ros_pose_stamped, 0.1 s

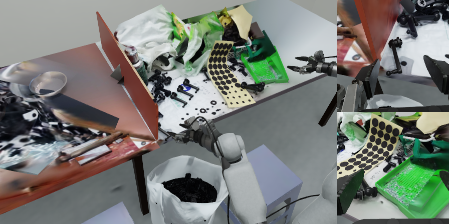R 546 -346 156, 94 23 -25, 23 -97 -3, 100. L 601 338 81, 87 9 -48, 11 -99 2, 60. Camera 17 812 972, 55 -42 -72, -60 -80 0
right_pose: {position: {x: 0.5460, y: -0.3460, z: 0.1562}, orientation: {x: -0.785, y: -0.083, z: -0.609, w: 0.081}}
right_gripper: {position: 0.1004}
left_pose: {position: {x: 0.6006, y: 0.3379, z: 0.0807}, orientation: {x: -0.859, y: -0.053, z: -0.509, w: 0.021}}
left_gripper: {position: 0.0600}

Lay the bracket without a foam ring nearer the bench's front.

left_pose: {position: {x: 0.6103, y: 0.3344, z: 0.0733}, orientation: {x: -0.864, y: -0.073, z: -0.497, w: 0.031}}
left_gripper: {position: 0.0570}
